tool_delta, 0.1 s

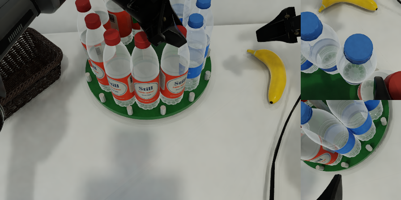R 231 336 359, -53 73 43, 83 34 44, 100. L 38 332 362, 63 77 6, 10 0 -100, 35. Camera 587, -3 84 54, 100 4 0

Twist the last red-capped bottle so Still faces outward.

R500500500500500500501 L501504495505503497511
